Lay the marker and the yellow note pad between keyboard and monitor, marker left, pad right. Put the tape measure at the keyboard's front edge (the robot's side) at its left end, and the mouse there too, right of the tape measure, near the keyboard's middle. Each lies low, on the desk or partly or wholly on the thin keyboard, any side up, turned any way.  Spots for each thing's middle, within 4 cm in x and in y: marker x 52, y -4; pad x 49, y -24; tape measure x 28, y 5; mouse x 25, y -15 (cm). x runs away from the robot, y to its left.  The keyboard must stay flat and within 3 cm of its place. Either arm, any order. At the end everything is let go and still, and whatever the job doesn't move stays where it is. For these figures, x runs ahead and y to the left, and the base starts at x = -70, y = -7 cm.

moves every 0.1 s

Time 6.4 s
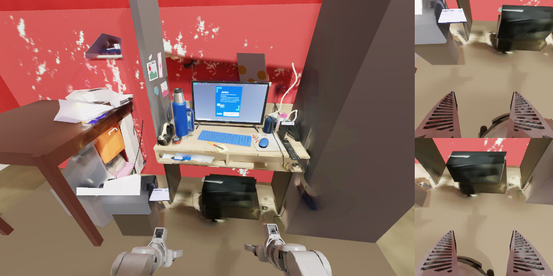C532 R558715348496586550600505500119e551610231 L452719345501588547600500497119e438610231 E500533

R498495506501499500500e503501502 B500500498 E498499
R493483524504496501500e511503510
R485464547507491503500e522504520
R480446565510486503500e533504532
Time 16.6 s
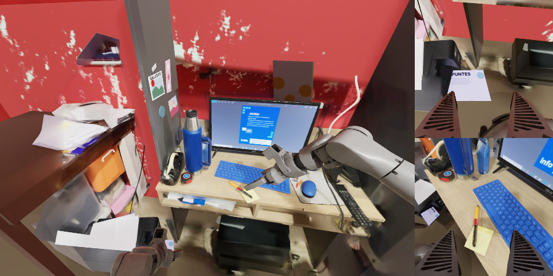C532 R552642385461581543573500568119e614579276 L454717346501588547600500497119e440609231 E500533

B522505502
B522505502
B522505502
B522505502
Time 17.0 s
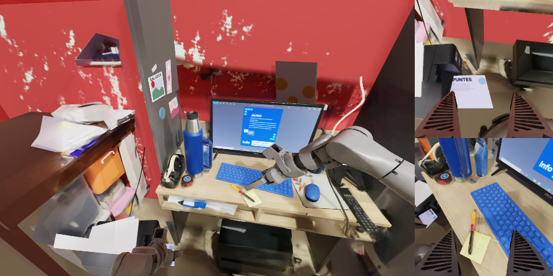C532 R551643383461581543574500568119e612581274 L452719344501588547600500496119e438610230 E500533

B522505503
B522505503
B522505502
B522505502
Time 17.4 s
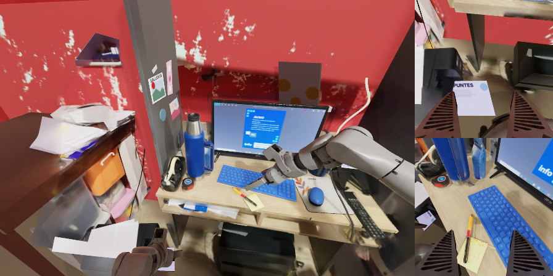C532 R552645386461581543573500568119e615583277 L454721346501588547600500497119e441612232 E500533

B522505502
B522505502
B522505502
B517504502
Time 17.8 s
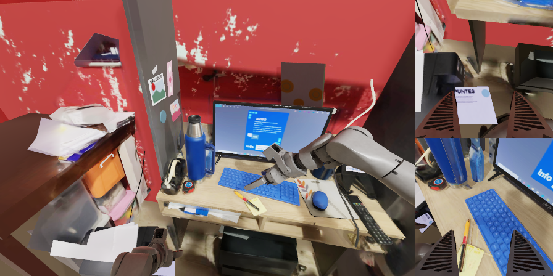C532 R551642385461581543573500568119e613580276 L452718345501588547600500497119e439609231 E500533

B512504501
B507503501
hold
hold
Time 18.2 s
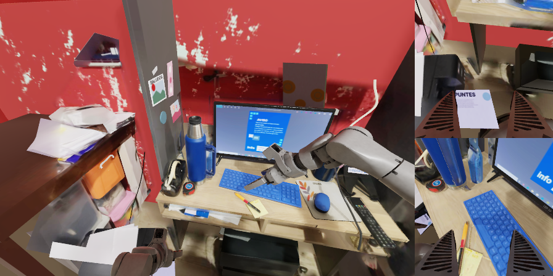C532 R552642383462581544575500567119e612579274 L453717346502588547600500495119e437608232 E500533

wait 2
R498501500e500499501
R492502498499500500500e500497504
R486503498498500500500e499494509
R484504498498501499500e499491513
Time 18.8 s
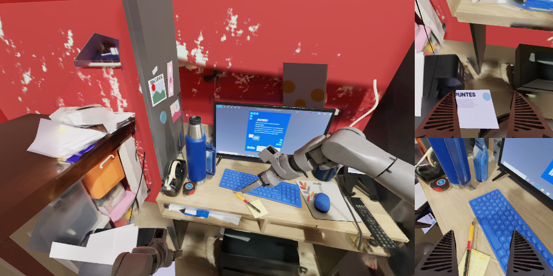C532 R548643381461582541574502567119e612578275 L453717346502588547600500495119e437608232 E500533

R485506496497502497500e499488516
R488506494496502496500e499485517
R493505493496502494500e500484518
R500505492497502493500e501483516
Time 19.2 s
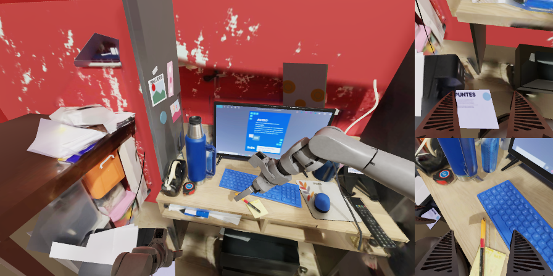C532 R541650374467588534575503566119e612573282 L453717346502588547600500495119e437608232 E500533

R505504492497503493500e502483513
R508503493497503494500e501485511
R509500497498502495500e501488509
R508499500499502496500e501492506
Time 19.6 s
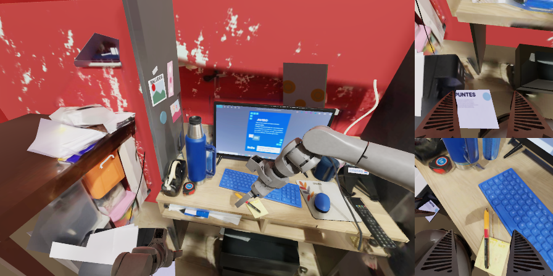C532 R542652369474592530577501564119e612568285 L453717346502588547600500495119e437608232 E500533

R506498502e500496503
R503498503
R502500502
R501500502
R501499502
R502499502
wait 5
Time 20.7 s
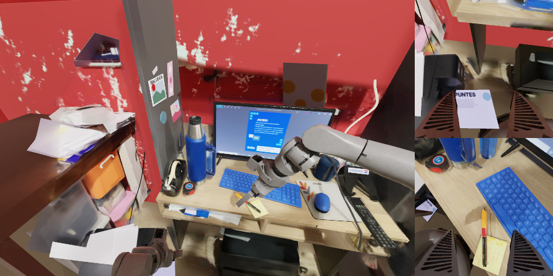C532 R543652370476592530578500563119e612567286 L453717346502588547600500495119e437608232 E500533

R499505502500500500460
R498511505500500500460
R496515506501500500460
R495514505500500501469e499499502
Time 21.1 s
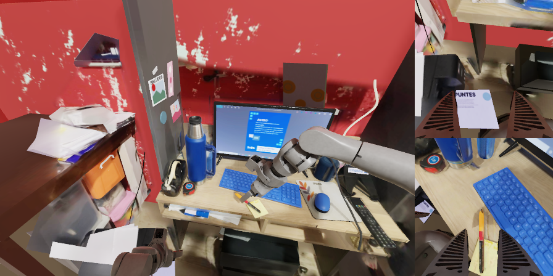C532 R543656372476592530578500563057e611568287 L453717346502588547600500495119e437608232 E500533

R495516502499500501478e499498503
R496509509
R495506507
R496506503
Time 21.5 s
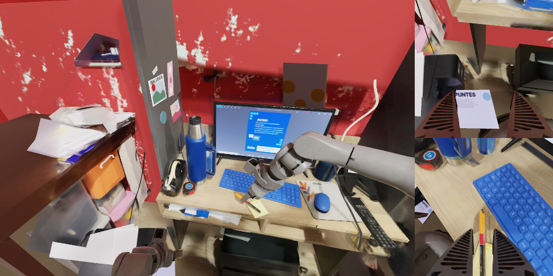C532 R542659373476592530578500562042e610568288 L453717346502588547600500495119e437608232 E500533

R497507502
R497506501
R498505500e502496501
R498504499500500500460e503495500
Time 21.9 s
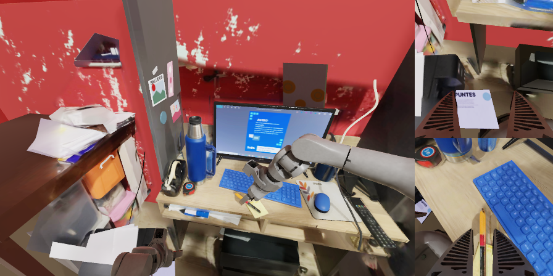C532 R542662373476592530578500562032e609568288 L453717346502588547600500495119e437608232 E500533

R498498502501500501460
R499499501501500500477
R499501499500500500489
R498501499500500500489
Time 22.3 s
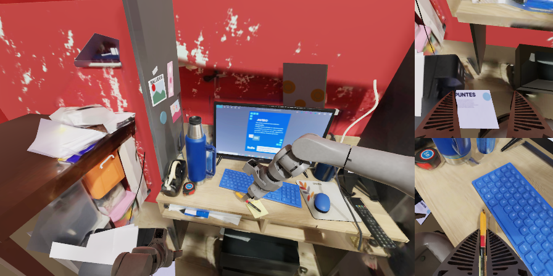C532 R542661374476592531578500562011e610567289 L453717346502588547600500495119e437608232 E500533

R498501498500500500489
R499495499
R499489499
R501486501
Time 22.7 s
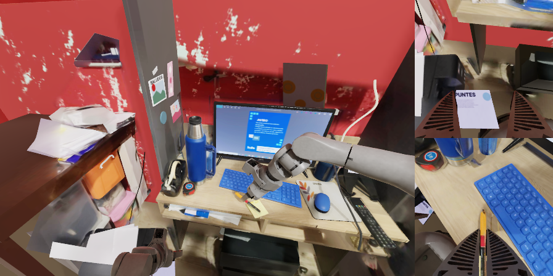C532 R541659373475592531578500562011e610566289 L453717346502588547600500495119e437608232 E500533

R502488503500493500490
R502492503500486500490
R504492503501484499490
R503490505501484500490
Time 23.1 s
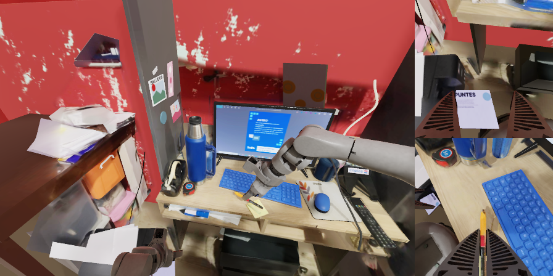C532 R541657373470592525565501576011e611562290 L453717346502588547600500495119e437608232 E500533

R500489507501484500490
R501489509501484500490
R500489509501484500490
R500489508502484500490
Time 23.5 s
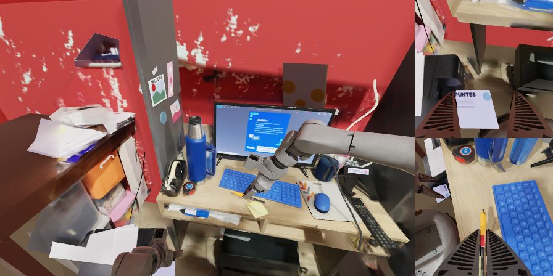C532 R541655373466592517548501588011e612557292 L453717346502588547600500495119e437608232 E500533

R499489508502484501490
R500490507501484501490
R500493507501491500490
R499495505
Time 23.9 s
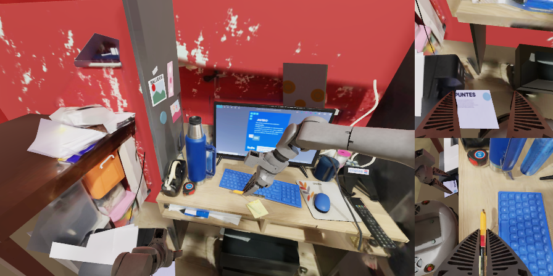C532 R541651375462592511530501595011e611554295 L453717346502588547600500495119e437608232 E500533

R500499502
R501500502
R501500502
hold
R502500501
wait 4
R501503511503500499490e497500503
R501510539509502497490e488502510
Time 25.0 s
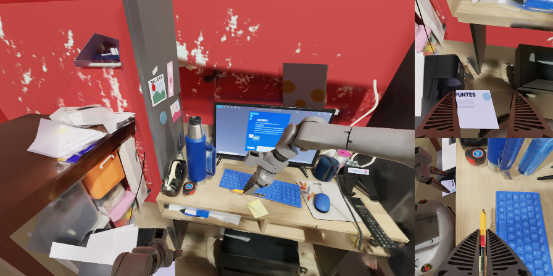C532 R542653379464592515531497595011e610554296 L453717346502588547600500495119e437608232 E500533

R501513573517504495490e477503519
R502509594523504493490e469502524
R501498598525503492490e466501524
R499487585522502494490e468500520
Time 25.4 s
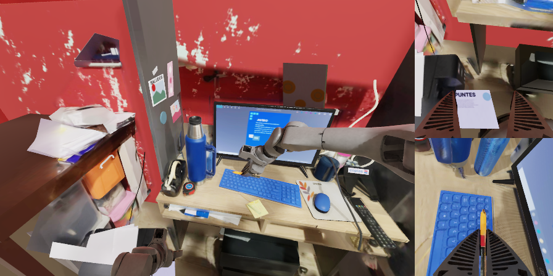C532 R547656414476587544534465587011e600555303 L453717346502588547600500495119e437608232 E500533

R496486556515501496490e478500513
R495492525507501499490e489500506
R495498505
R497500500
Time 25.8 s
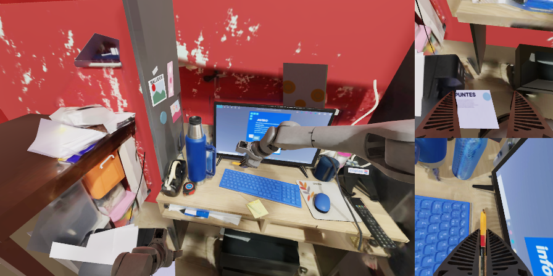C532 R547653425480582553533455583011e596555306 L453717346502588547600500495119e437608232 E500533

R497500500
R497500499
R498500499
hold
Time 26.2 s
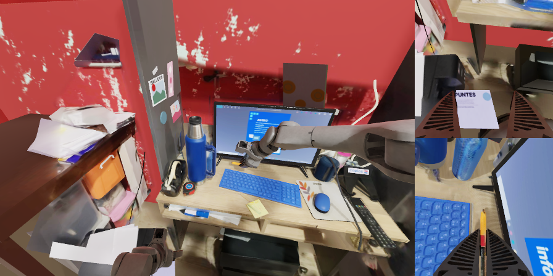C532 R546653425479582553534455583011e595555306 L453717346502588547600500495119e437608232 E500533

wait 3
R497505503
R495510505
R494515505
R494514502
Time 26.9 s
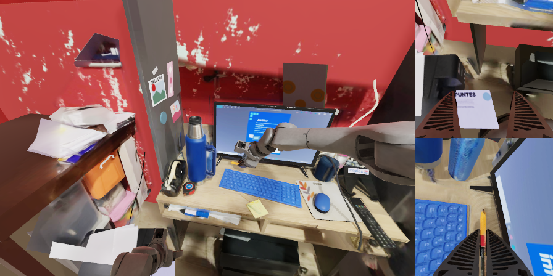C532 R545655427479582553534455583011e592557307 L453717346502588547600500495119e437608232 E500533

R496512501
R497511501
R498511501
R497511501
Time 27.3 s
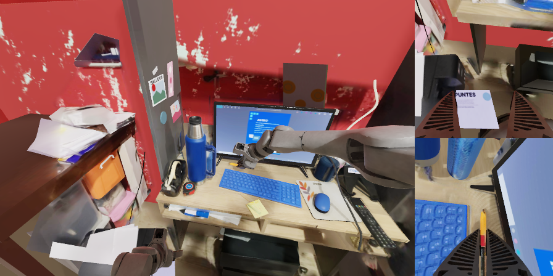C532 R544658428479582553534455583011e589559308 L453717346502588547600500495119e437608232 E500533

R498508500499499500515
R498505498499499500515
R500503498499499500513
R500503498
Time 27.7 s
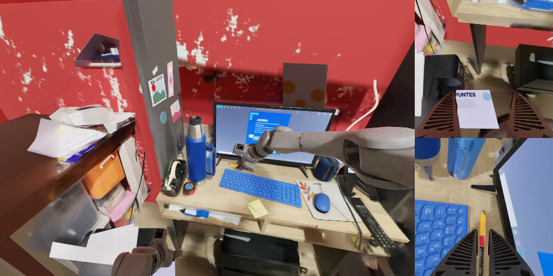C532 R544659429478582552534456583024e587560308 L453717346502588547600500495119e437608232 E500533

R500503498
R500503498
R500502499
R501496497
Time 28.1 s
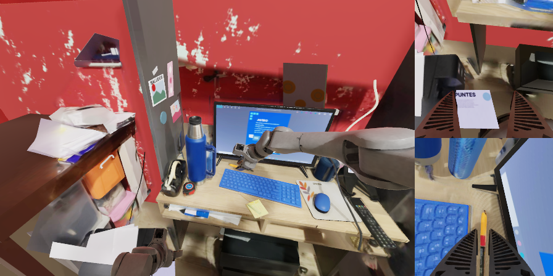C532 R543660428478583552533456584024e588560308 L453717346502588547600500495119e437608232 E500533

R502489496
R504484498
R504485501
R503489501499507504511
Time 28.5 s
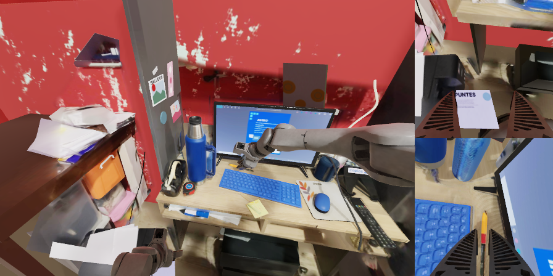C532 R543656427478583552534457584026e591558308 L453717346502588547600500495119e437608232 E500533

R502492501497514508511
R503495500496516509515
R504500496495516509510
R504500495495516509515
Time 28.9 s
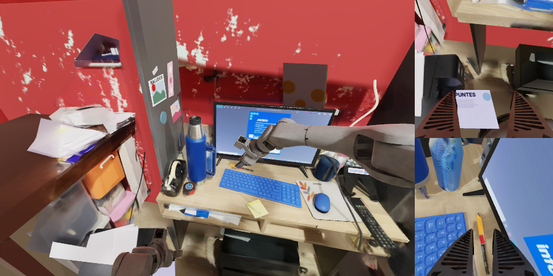C532 R544653427478582553557467575044e591558307 L453717346502588547600500495119e437608232 E500533

R504500495495516510511
R503500495495516510515
R504501495495516509511
R503501495495516509515
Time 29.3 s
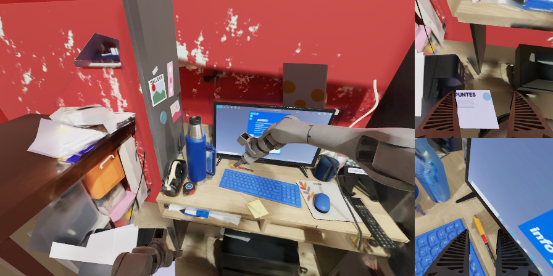C532 R544651427478582553576480561062e591560307 L453717346502588547600500495119e437608232 E500533

R503501495494516509511
R503501495494516509515
R504501495495516510511
R503502494495516510515
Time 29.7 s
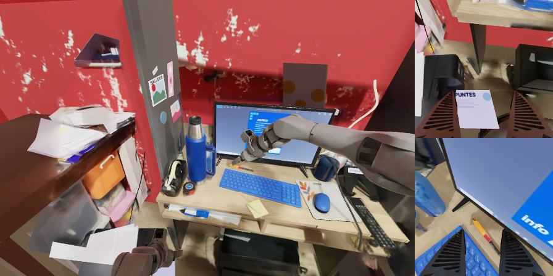C532 R544649426478582554590496543080e590562306 L453717346502588547600500495119e437608232 E500533

R504502494495516509510
R502501494494515509515
R503502494494515509511
R503503496497509505506
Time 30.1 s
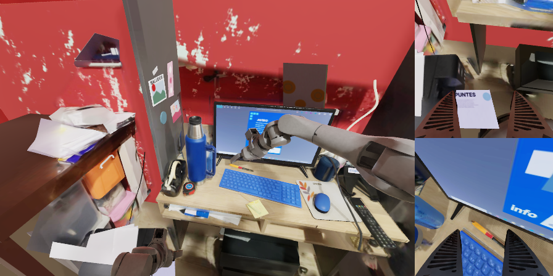C532 R545648425479582553597510524096e589564305 L453717346502588547600500495119e437608232 E500533

R501505496498503502500
R500502498
hold
hold
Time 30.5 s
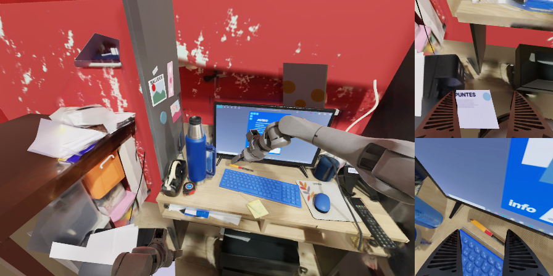C532 R546649425479582553597511522096e589565305 L453717346502588547600500495119e437608232 E500533

hold
hold
hold
hold
R501499499501500499500e503500499
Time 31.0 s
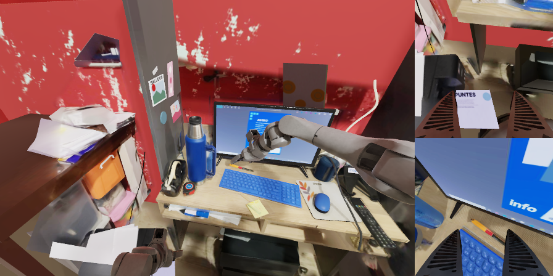C532 R545649425479582553597511522096e590565305 L453717346502588547600500495119e437608232 E500533

R503497496501499498500e509498497
R506496492502497497500e515496495
R511492488502496495500e523493492
R514491481502496494500e528490489
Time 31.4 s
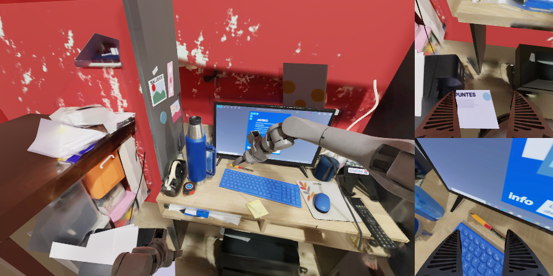C532 R547648419480583552596507526096e597564302 L453717346502588547600500495119e437608232 E500533

R515493473502496493500e533488485
R516497464501495494500e536487481
R516499455499495494500e536485478
R516502446498496495500e535485475
